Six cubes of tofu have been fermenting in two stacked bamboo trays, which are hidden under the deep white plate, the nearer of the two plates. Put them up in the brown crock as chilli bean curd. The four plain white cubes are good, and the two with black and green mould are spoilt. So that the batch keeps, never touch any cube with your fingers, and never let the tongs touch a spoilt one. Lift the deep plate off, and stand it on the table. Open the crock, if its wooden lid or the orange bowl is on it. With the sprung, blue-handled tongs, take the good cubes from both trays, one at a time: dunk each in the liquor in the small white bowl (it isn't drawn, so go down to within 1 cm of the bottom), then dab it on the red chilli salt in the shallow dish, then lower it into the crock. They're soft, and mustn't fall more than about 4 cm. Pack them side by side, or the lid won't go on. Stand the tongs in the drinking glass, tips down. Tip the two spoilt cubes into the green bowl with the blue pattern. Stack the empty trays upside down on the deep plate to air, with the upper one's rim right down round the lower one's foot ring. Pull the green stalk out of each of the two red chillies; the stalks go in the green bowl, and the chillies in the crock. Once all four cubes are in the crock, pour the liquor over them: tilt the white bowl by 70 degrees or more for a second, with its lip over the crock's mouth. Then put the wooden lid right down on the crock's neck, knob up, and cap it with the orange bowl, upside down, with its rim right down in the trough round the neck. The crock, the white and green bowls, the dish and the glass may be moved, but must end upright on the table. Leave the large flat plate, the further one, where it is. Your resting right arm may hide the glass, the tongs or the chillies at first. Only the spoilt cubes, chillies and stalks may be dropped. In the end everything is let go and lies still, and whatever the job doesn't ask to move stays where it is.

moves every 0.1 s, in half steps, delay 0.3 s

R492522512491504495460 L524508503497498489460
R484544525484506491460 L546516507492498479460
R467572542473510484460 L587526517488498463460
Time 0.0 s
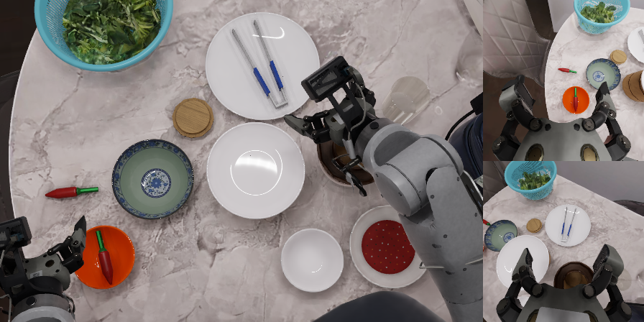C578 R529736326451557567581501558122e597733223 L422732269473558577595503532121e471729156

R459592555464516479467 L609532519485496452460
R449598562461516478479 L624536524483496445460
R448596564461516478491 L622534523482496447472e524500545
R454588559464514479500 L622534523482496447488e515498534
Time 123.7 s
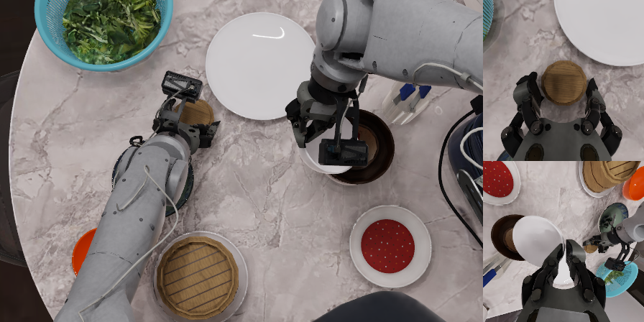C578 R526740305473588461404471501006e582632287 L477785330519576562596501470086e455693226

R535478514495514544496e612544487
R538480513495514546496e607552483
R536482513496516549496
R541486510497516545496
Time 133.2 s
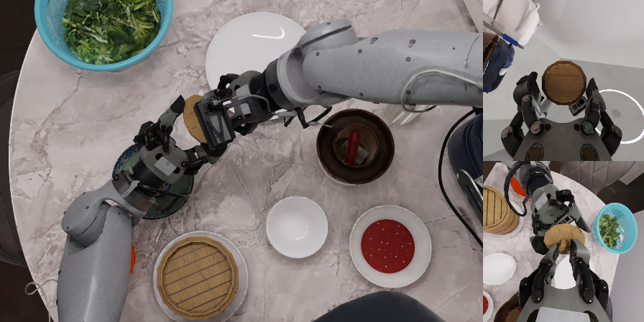C578 R485731312427568491465473590021e589640291 L488731314571476566437435544086e447715199

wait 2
L502500501500500500515
L502500501500500500515
L500500500500500500512
R501500504
R501500504
hold
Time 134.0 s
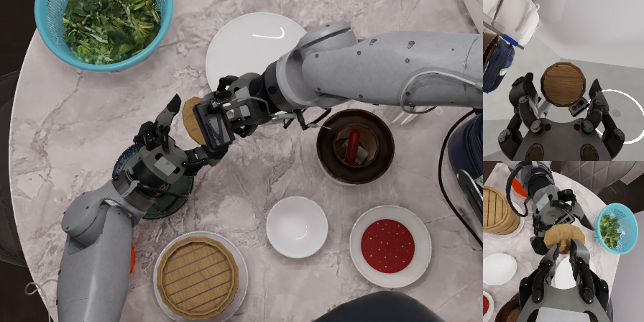C578 R485731312427568491464474590021e588640291 L488731314571476566437435544099e447715199

hold
L484500485
L468502468
R522490502501500498490 L438522442498504520460
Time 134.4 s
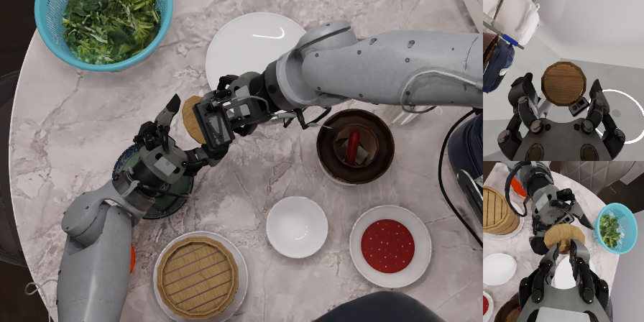C578 R485731312427568491464473590021e588640291 L488731314571476566437435544100e447715199

R545480503502500494490 L422536423499508539460
R589502503505502476490 L412548416498512564460
R617530499507502460490 L420558416496518578460
R631544494509500455490e547478482 L419554420497520582467e425444443
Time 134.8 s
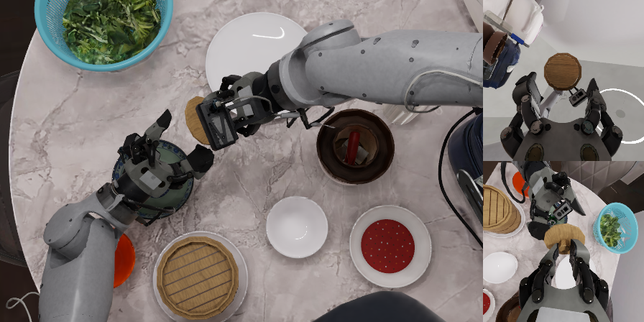C578 R488730312428569491464474590021e590639290 L480733306575482564445430545079e440714192

R629542494509500455490e544486484 L419552422497518582481e438446442
R627542493507502456490 L417550422497518580495
R627542493507500454490 L417550420497518580500
R629542494507500454490 L420552418497518580500
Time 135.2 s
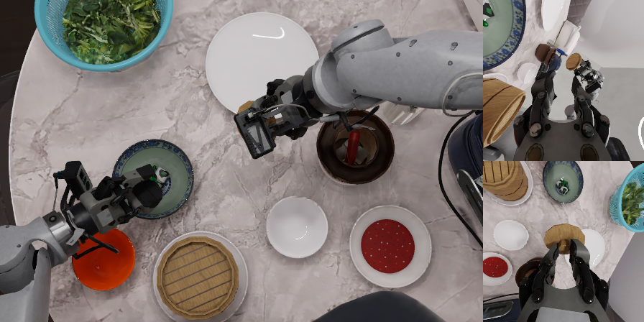C578 R508736311446584495458479588021e598633287 L465744291581521555487414550029e425706181

R628544491507500454490e512496495 L422552417497520580500
R615546492506500458490e508508502 L420552418497520582500
R598548491504500466490 L420552418497520580500
R556548493502500480490 L431546424496518572500e491470454
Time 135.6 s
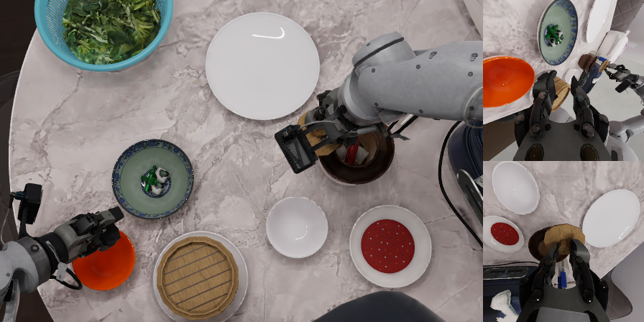C578 R537746310480598500453490588021e601630284 L446756273557569545549428549025e414692168

R520544495502500492490 L437542430496516565500e497480460
R504526499 L460530451497512545500
R501510498 L477522464498506527500
R499500502 L490512483499502512500
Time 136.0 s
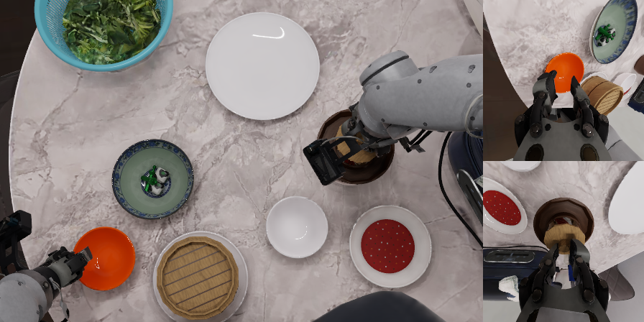C578 R553755309499600503452497588021e601632285 L429765259516591538585468541025e410684159

L497506489
L499502496
hold
hold
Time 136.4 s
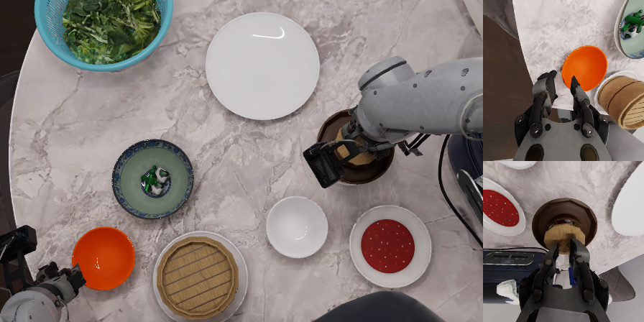C578 R553757309500600503452497588021e600633286 L425769253502593537591483538025e410683156

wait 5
R500512500496500499490 L498518506
R500522500494500498490 L498536514
R501524498 L504544516
R501518496 L504542514
R499510498 L504526507500502500476
R499506498 L503510503500500500476
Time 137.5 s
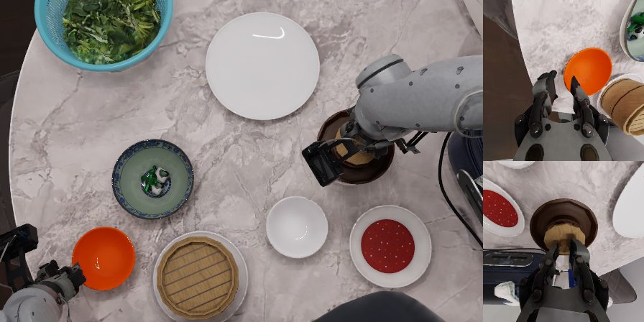C578 R553759309500600502452498588021e599635287 L424773254501593537591484538025e411685158

L502502501501500498486
hold
hold
hold
